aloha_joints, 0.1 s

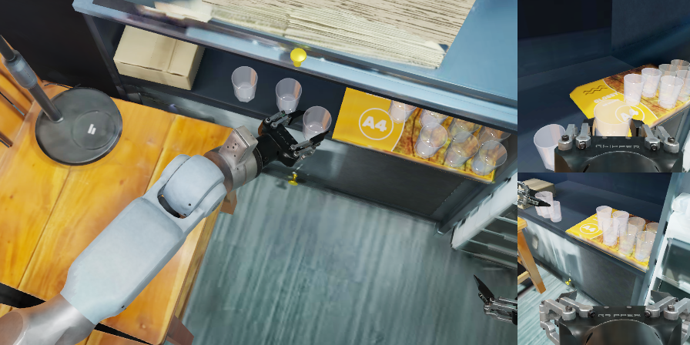R joints -112 77 73 136 17 -32 -38, 295 -339 128, 78 19 -60, 26 -97 2, 104. L joints 16 -55 29 -90 -46 23 12, 582 -63 116, 49 -75 -44, -84 -54 -1, 48. Camera 124 84 1196, 33 -3 -95, -9 -100 0
[0.284, -0.960, 0.510, -1.575, -0.796, 0.404, 0.218, 0.46, -1.952, 1.347, 1.272, 2.372, 0.296, -0.563, -0.670, 1.00]

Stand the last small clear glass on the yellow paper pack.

[0.252, -1.027, 0.549, -1.522, -0.773, 0.401, 0.263, 0.29, -1.952, 1.347, 1.272, 2.372, 0.296, -0.563, -0.670, 1.00]
